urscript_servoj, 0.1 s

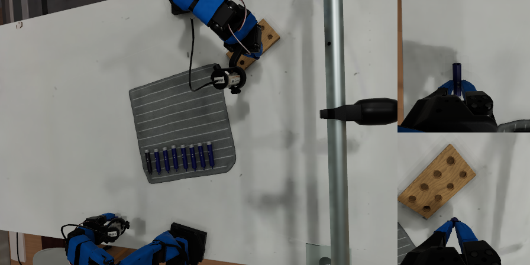R joints -46 0 13 60 42, -187 -154 76, -22 19 -96, -98 -1 22, 4. L joints -90 13 7 67 -69, 221 271 45, 6 -1 -100, 18 -98 2, 11. Camera -263 -25 665, 34 7 -94, -94 -1 -34
servoj([-0.8090, 0.0070, 0.2260, 1.0461, 0.7377]) # right
rq_move(245) # right
servoj([-1.5794, 0.2227, 0.1149, 1.1714, -1.2076]) # left
rq_move(229) # left

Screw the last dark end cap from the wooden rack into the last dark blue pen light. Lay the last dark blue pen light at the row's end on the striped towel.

servoj([-0.7147, -0.0911, 0.3183, 0.9666, 0.8199]) # right
rq_move(255) # right
servoj([-1.4535, 0.1989, 0.1178, 1.1497, -1.2384]) # left
rq_move(255) # left
